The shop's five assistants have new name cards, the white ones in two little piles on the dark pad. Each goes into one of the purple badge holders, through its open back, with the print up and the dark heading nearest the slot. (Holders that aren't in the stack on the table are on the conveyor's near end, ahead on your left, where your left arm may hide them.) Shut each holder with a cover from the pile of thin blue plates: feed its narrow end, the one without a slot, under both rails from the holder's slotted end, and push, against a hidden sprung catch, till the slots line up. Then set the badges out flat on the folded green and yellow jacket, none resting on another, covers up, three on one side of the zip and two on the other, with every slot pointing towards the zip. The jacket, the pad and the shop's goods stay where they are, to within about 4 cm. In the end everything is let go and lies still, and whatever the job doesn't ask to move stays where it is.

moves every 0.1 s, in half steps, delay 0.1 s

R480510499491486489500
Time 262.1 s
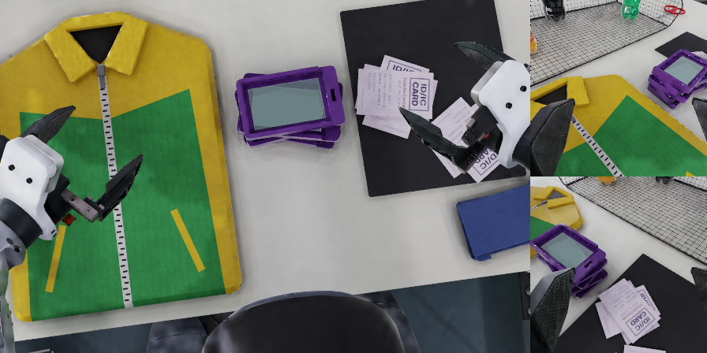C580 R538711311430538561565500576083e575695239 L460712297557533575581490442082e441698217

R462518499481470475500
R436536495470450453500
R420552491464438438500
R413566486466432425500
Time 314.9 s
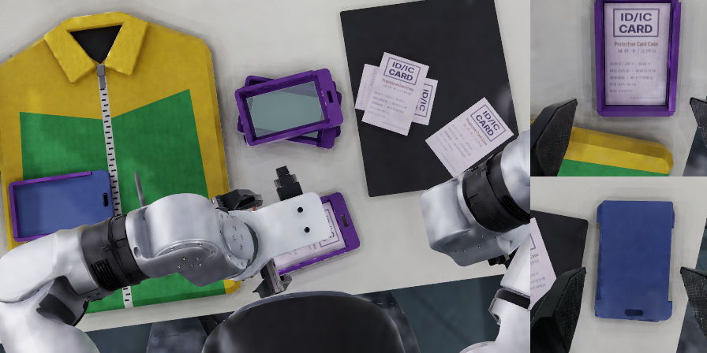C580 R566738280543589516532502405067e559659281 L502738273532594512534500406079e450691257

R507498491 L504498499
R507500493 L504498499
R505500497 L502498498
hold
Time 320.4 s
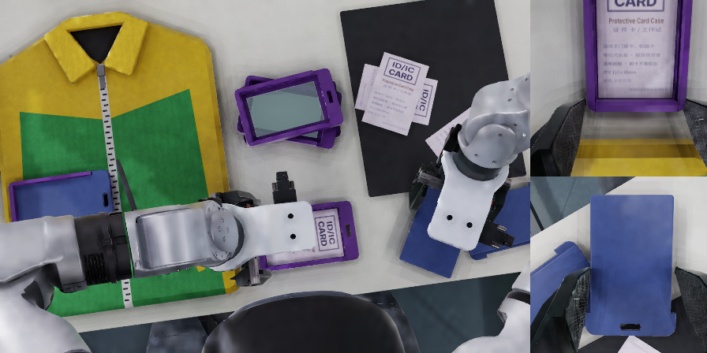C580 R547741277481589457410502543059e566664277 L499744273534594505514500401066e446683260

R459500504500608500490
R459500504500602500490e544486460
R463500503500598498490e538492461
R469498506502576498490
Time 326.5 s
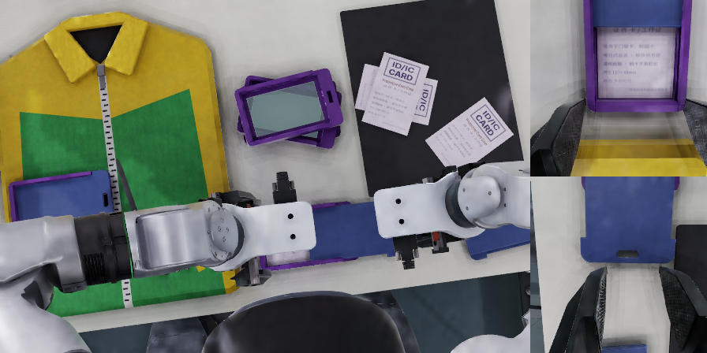C580 R537744278461592495485499599036e575661269 L499744273534594505514500401066e446683260

R477506493
R463504491
R451504489
R439502485e481522518
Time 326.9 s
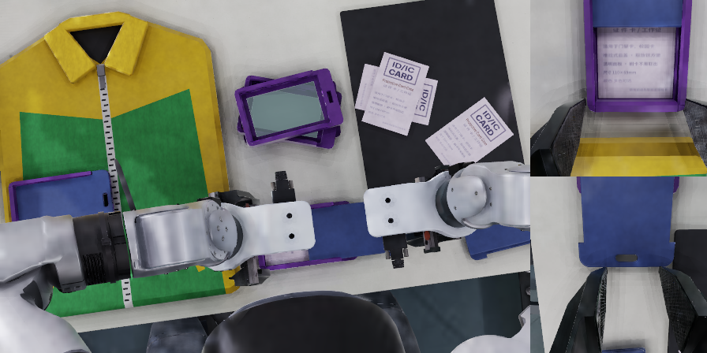C580 R536745278466594496487500599036e573661271 L498744273534594505514500401066e445683260

R500500500500500500500 L503504496
R500500500500500500500 L505504497
R496498497 L505504497
R512504498499502492500 L502502498
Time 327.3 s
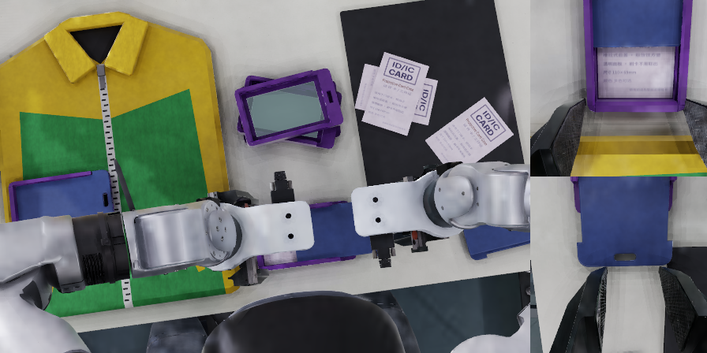C580 R533744278465594497487499599036e573662271 L498744273534594505514500401066e445683260

R506500499
R506502499
R506502501
R506500501
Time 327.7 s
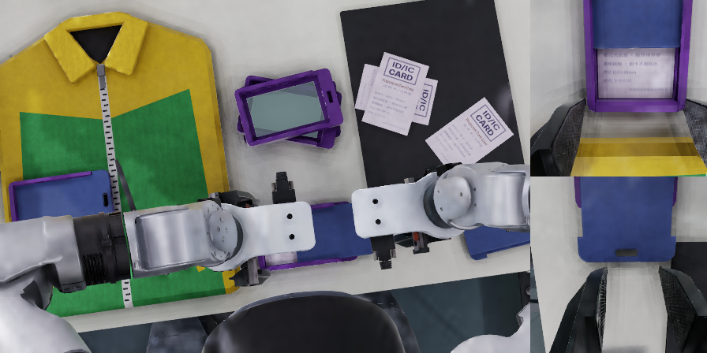C580 R534744278467594496487499599036e573662272 L499744273534594505514500401066e445683260

R504500501
hold
hold
hold
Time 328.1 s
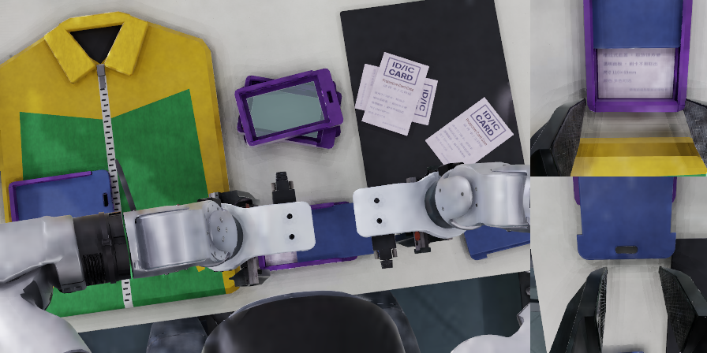C580 R534745278468595497488499599036e573662271 L499744273534594505514500401066e445683260

hold
R497502495499498506500
R491502491497498510500
R485502490497498510500
R483502492499498506500
R481502493
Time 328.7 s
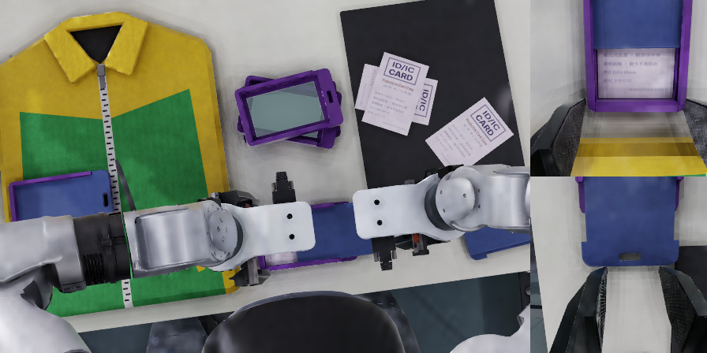C580 R533745277464593495488500599036e573662271 L499744273534594505514500401066e445683260

R477502493
R475502492
R477500495
R482500496
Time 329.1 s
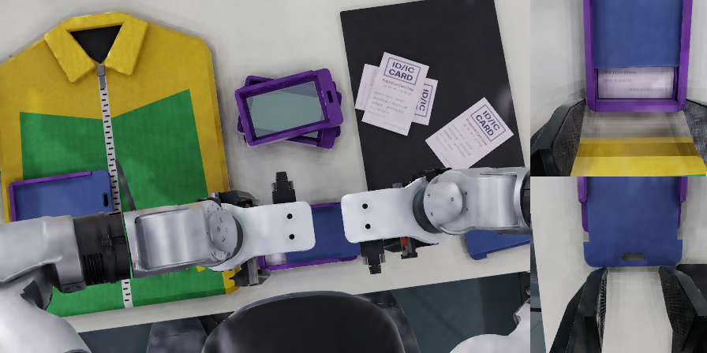C580 R530745276463593495487500599036e572663273 L499744273534594505514500401066e445683260

R484500496
R482498496
R480498495
R478498495
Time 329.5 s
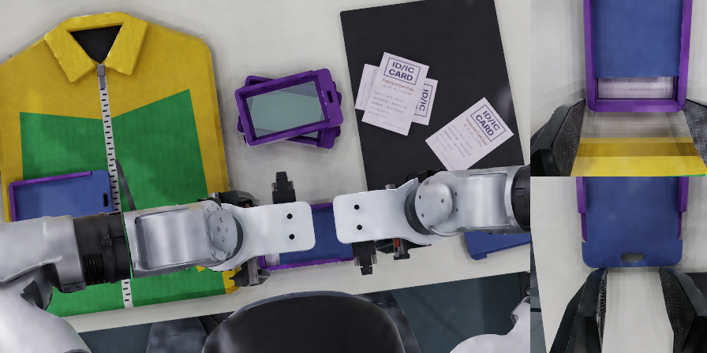C580 R528746276465593496488500599036e570664274 L499744273534594505514500401066e445683260

R473496494
R480498495
R486498498
R490496499
